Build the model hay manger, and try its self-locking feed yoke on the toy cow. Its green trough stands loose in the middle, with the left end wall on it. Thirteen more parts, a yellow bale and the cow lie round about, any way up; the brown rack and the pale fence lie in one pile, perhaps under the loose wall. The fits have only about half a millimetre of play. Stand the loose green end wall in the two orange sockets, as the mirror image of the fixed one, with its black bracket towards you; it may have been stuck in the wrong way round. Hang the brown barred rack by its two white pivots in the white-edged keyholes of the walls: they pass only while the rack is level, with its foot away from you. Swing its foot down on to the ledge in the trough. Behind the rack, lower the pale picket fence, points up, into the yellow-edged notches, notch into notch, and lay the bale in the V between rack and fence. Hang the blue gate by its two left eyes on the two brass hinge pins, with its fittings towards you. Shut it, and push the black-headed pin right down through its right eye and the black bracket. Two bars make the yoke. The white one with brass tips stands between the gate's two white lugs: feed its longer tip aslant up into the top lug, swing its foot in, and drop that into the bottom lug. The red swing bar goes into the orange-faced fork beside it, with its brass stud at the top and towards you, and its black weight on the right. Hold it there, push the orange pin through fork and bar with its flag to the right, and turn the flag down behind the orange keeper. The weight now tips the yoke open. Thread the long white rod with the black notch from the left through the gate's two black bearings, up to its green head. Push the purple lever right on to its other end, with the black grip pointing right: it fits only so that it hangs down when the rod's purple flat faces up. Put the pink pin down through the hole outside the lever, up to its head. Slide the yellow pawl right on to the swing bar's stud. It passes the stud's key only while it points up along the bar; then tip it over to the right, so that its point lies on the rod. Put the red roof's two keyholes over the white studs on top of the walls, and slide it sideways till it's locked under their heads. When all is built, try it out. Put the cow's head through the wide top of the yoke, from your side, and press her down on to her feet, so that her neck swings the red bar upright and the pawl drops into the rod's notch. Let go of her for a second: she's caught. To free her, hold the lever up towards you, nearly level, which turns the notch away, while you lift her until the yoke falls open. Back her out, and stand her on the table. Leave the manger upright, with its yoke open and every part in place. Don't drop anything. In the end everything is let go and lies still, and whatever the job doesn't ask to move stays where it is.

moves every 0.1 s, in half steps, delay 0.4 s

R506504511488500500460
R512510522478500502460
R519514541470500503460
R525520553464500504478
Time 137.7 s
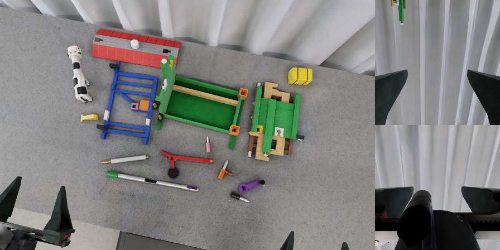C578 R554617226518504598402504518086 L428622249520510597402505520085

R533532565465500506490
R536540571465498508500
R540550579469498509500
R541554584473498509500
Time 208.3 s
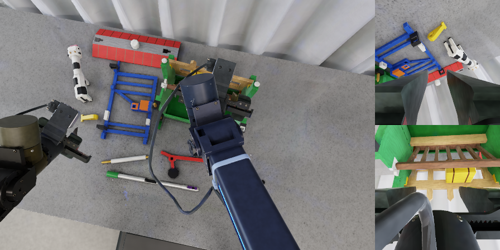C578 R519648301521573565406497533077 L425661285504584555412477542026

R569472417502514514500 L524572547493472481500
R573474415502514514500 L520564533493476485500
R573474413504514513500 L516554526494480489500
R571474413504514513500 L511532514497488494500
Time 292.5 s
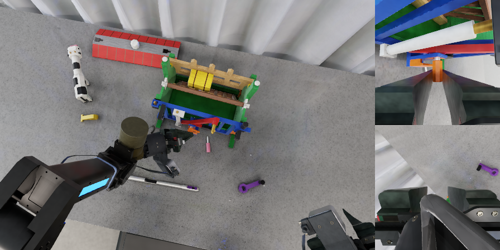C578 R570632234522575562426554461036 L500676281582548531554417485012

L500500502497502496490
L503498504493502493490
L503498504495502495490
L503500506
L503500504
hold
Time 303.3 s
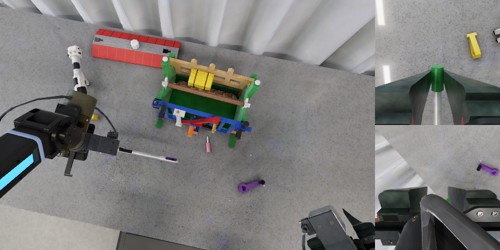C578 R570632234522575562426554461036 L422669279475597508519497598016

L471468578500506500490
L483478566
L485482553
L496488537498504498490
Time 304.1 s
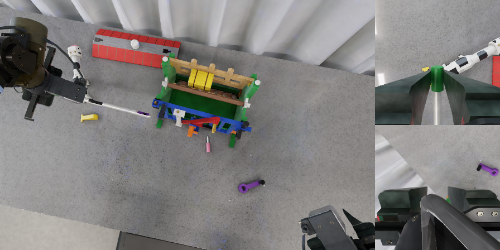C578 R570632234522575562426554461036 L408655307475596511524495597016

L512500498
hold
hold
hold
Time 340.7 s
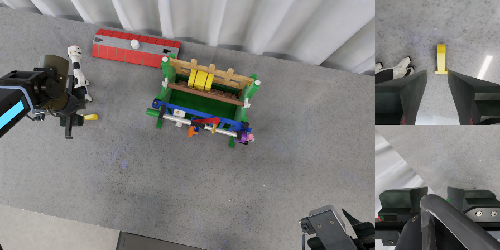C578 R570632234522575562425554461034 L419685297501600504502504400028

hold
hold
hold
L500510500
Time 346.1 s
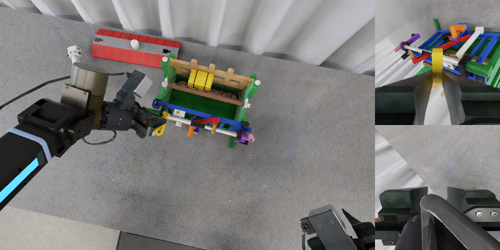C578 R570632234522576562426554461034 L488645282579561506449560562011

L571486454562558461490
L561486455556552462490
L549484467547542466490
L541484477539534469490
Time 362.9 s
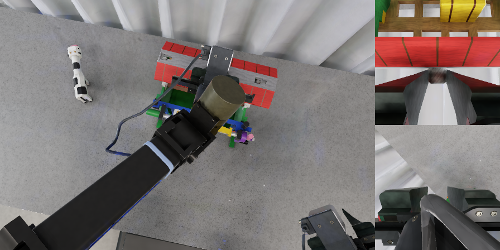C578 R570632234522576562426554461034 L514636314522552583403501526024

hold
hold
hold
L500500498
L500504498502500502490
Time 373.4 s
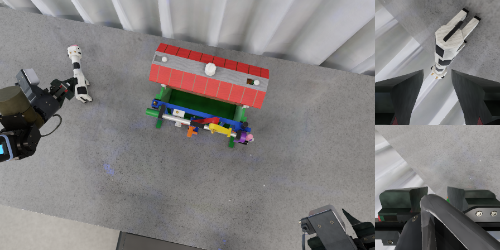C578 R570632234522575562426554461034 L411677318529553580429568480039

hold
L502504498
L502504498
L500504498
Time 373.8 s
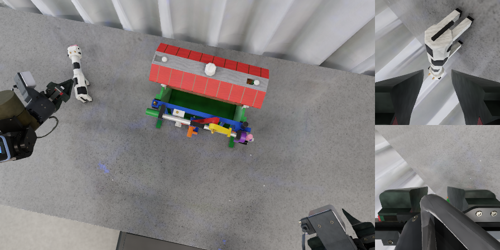C578 R570632234522575562426554461034 L410677318532550580431570484039

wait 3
L506508501500500500517
L514514502500500500517
L519516505500498500509
L517516507
L513516508
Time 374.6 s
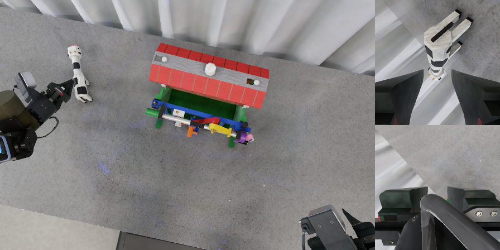C578 R570632234522575562426554461034 L411678318533550580431570484051

L513516508
L509510507
L505504505
L499500504
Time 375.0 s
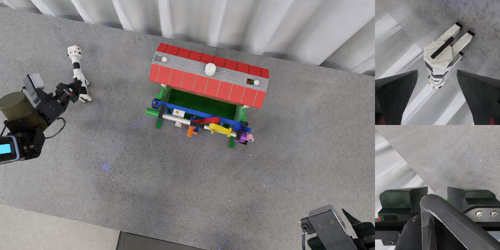C578 R570632234522575562426554461034 L415681318533551580430570484056

L499500504
hold
hold
hold
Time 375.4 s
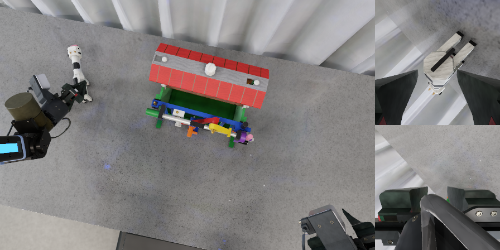C578 R570632234522575562426554461034 L416683319533550580430570484056

hold
hold
hold
hold
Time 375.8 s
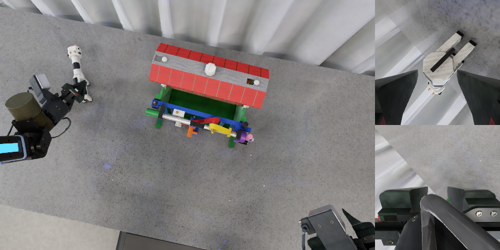C578 R570632234522575562426554461034 L416683319532550580430570484056

L498500500500500500460
L500500500500500500460
L500500500500500500460
L500500500500500500469
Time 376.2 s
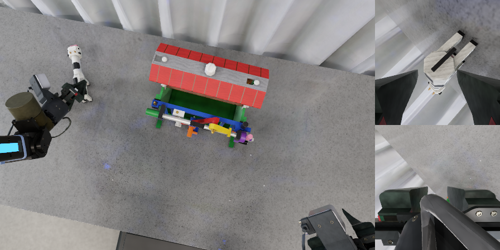C578 R570632234522575562426554461034 L416683319532550580431570484056

L500500500500500500469
L500500500500500500469
L498480498
L498460498
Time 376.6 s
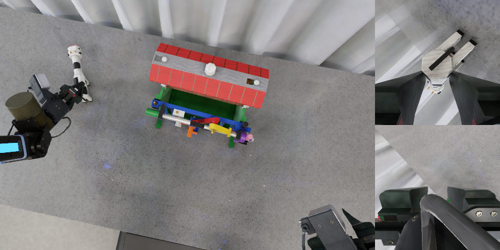C578 R570632234522575562426554461034 L416683319532550580431570483032

L515448491500504500490
L530442487504506499490
L563456465504510499490
L585470449504514499490
L593476438506516499490
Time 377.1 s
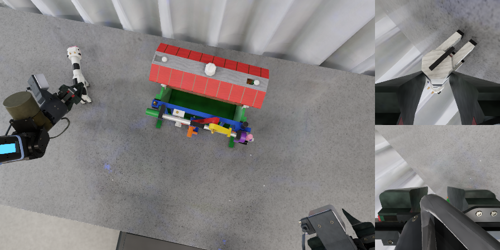C578 R570632234522575562426554461034 L416679318531552579431570481032

L591474436508516499490
L582472431510516498490
L579472428510516496490
L574470421510514496490
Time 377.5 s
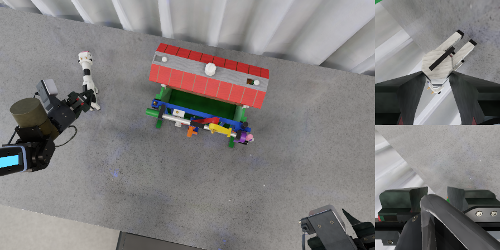C578 R570632234522575562426554461034 L431676307538554575429569486032

L571468417510514496490
L563466414510516496490
L558466413510516496490
L556466409510516496490
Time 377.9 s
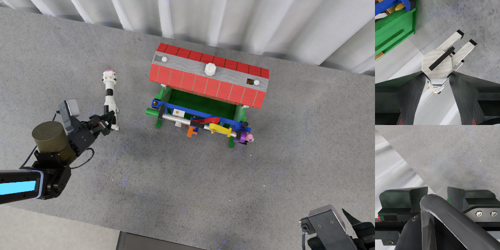C578 R570632234522575562426554461034 L446675291546554571429570493032

L555464408509518494490
L555464418507518495490
L555464428507516495490
L562468449507516495490
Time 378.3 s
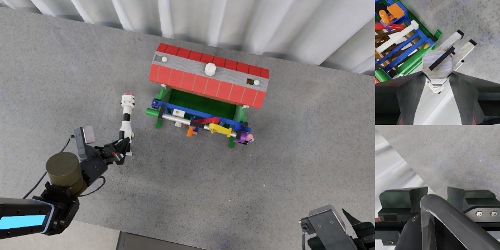C578 R570632234522575562426554461034 L457672271554553566429570501032

L567472464507514495490
L579474477507512493490
L586478481505512493490
L577482489503506495490
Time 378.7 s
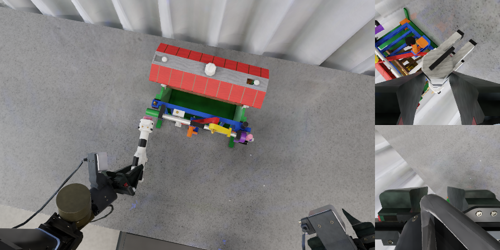C578 R570632234522575562426554461034 L468668256562552558431571511032

L562490494
L533492501
L511492504
L501490508
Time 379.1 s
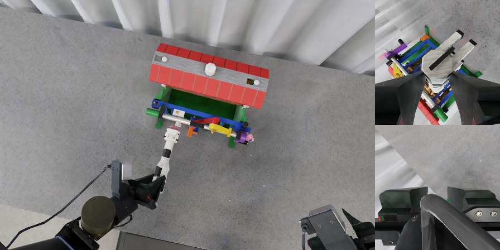C578 R570632234522575562426554461034 L484666251569549554434572519032

L503488508
L503488506
L503488506
L503488506
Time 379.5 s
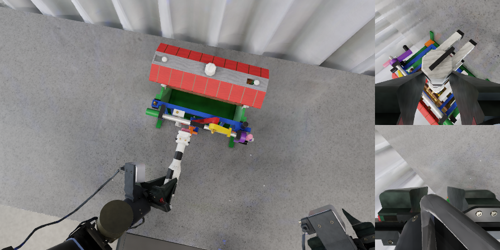C578 R570632234522575562426554461034 L488666251567550554432572517032

L503490504
L501494504
L500496502
hold
hold
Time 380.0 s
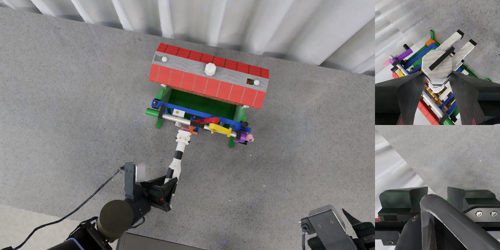C578 R570632234522575562426554461034 L488665251568549555433572518032

hold
hold
L502500512
L504500524
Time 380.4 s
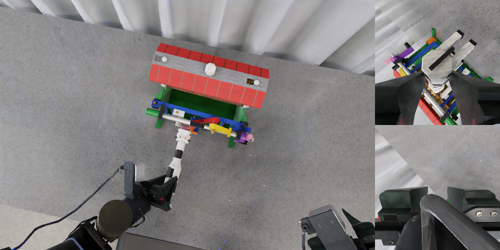C578 R570632234522575562426554461034 L488665251568549555433572518032

L505502530
L506508525
L508510523
L506508525
L506508525
L506508525
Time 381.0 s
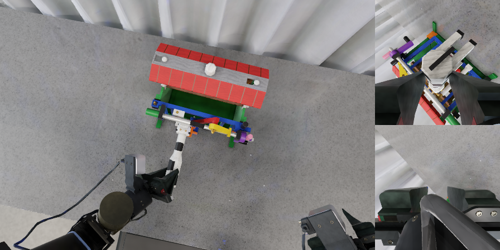C578 R570632234522575562426554461034 L489664258568547557434573518032

L508508525
L506508525
L506508525
L506508525
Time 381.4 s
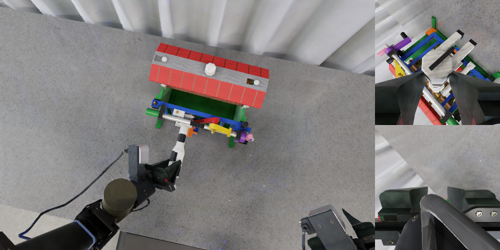C578 R570632234522575562426554461034 L491664263568547556434573518032

L507508527
L504508526
L499518518
L494528513
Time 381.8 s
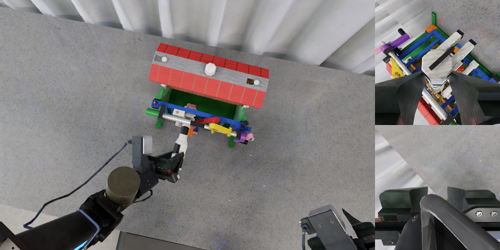C578 R570632234522575562426554461034 L492664268568548556434573518032

L491532508
L491528506
L494528503
L498530500
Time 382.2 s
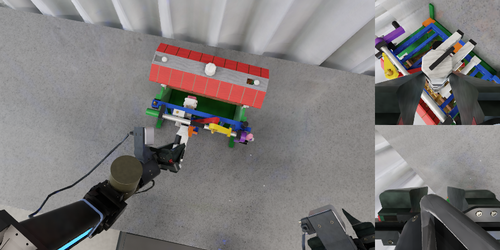C578 R570632234522575562426554461034 L492667273567549556433572517032

L498532500
L498532500
L498530502
L498528500
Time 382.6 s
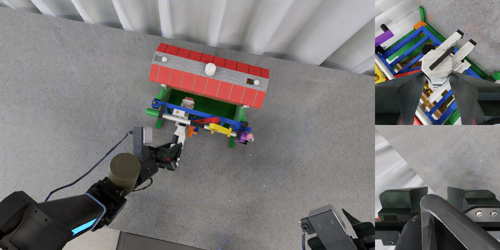C578 R570632234522575562426554461034 L491672273567549556433573517032

L498522500
L497526496
L497530494
L496534490495502505490
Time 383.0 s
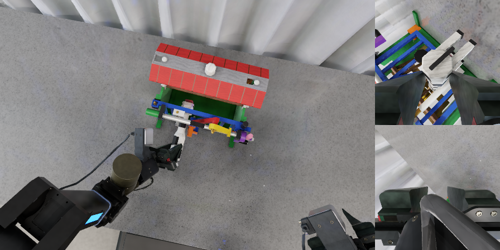C578 R570632234522575562426554461034 L491677274568547556434573518032

L494536489495502505490
L494536489493502505490
L494538487491502506490
L494534487491502506490
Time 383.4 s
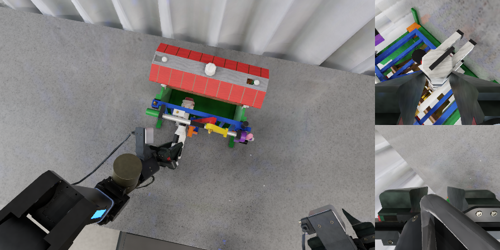C578 R570632234522575562426554461034 L491678275568545558435573520032

L493530485491502506490
L494524487493502505490
L494520489493502505490
L494520489493502505490
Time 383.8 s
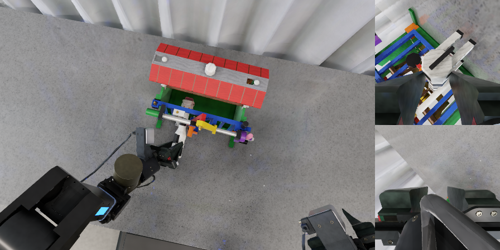C578 R570632234522575562426554461034 L491680275568545558435573520032

L494520489493502505490
L497514492494500503490
L497508496
hold
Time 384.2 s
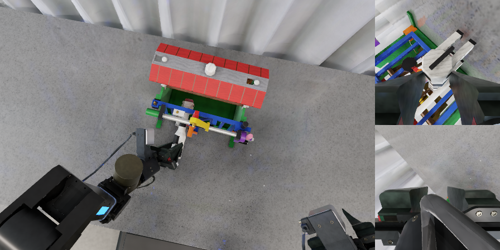C578 R570632234522575562426554461034 L491681275568546557434573520032

hold
hold
L500502498500500500521
L500502498500500500521
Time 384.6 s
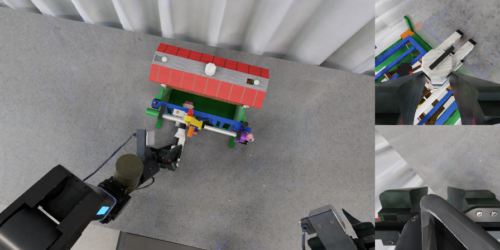C578 R570632234522575562426554461034 L490683274568548556434572519032

L500502498498500500518
hold
hold
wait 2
R487512518500488502500
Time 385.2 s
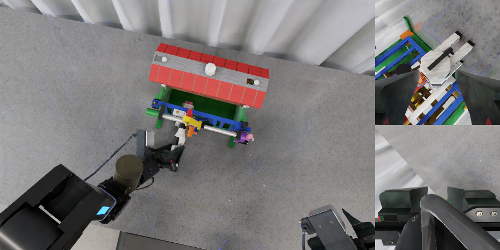C578 R570632234522575562426554461034 L490683273568548555433572518051

R476526537499474506500
R461538555498460511500
R452544567500450512500
R445546570504444512500
R443546570506442511500
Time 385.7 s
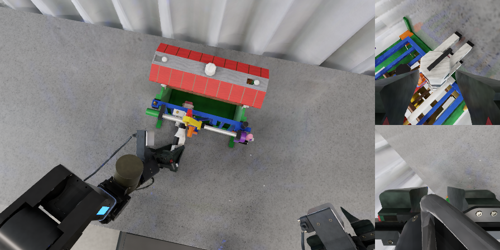C578 R568635237517577562427552456034 L490683273568549555433572518051

R441546571508444513500
R441546569511444514500
R440548567513446516500
R440548565513446518500
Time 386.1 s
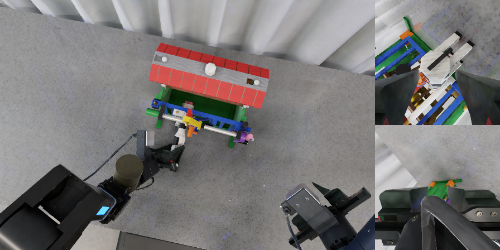C578 R559645249490578562440545434034 L490683273568549555433572518051

R445548556513452518500
R447546547515456518500
R455542534513464514500
R460538525512468512500
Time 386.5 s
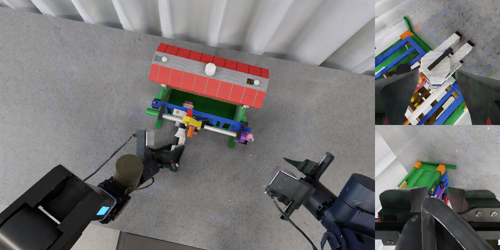C578 R549655263462571559460544420034 L490683273568549555433572518051

R475522510508480509500
R486510498503490506500
R493504495
R495506495
